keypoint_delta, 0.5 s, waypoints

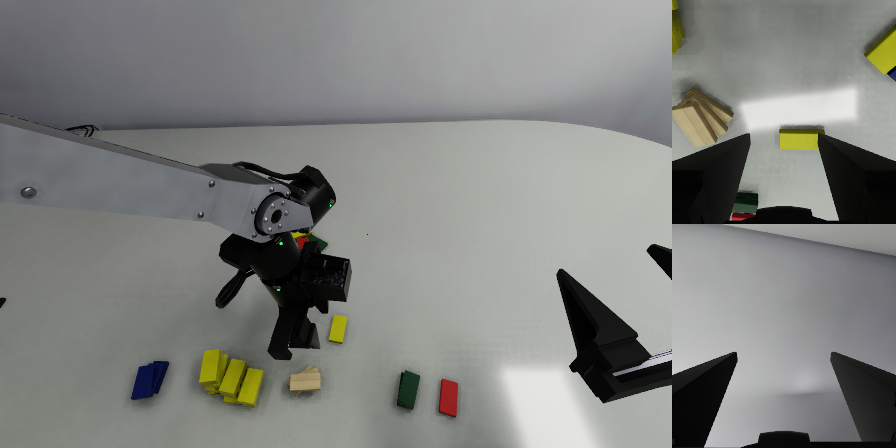R 244 244 178, -20 3 98, -97 12 -20, 88. L -37 437 226, 26 96 -6, 18 1 98, 54. Camera 474, -2 71 70, 100 3 0

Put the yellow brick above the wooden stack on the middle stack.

L525502513499500504496500495
